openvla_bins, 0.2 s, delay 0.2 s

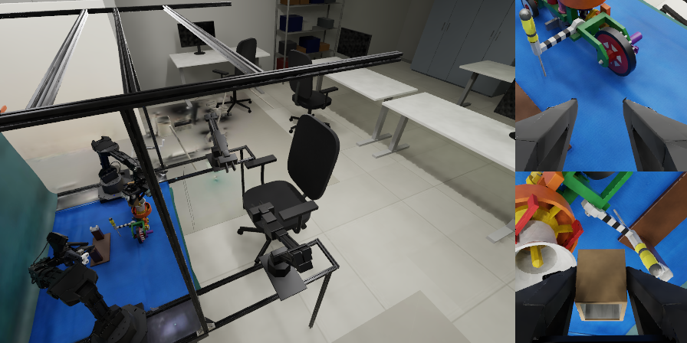R -636 157 1310, -34 82 46, -38 33 -87, 31. L -737 326 1104, 31 -18 93, 94 22 -27, 31. Camera 1182, 0 -77 -63

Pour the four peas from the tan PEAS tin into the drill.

132 124 129 128 130 128 0 128 128 128 128 128 128 124
